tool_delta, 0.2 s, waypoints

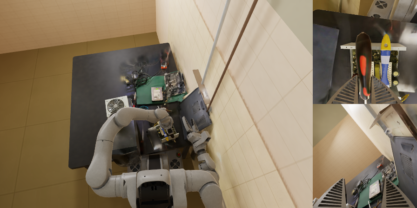R 199 1215 583, -25 11 96, 75 65 12, 78. L 68 1418 615, 13 97 19, -92 19 -34, 24. Camera 1537, -2 86 51, 100 2 0

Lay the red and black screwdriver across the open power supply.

R500500500500500500499 L502503512500500500490
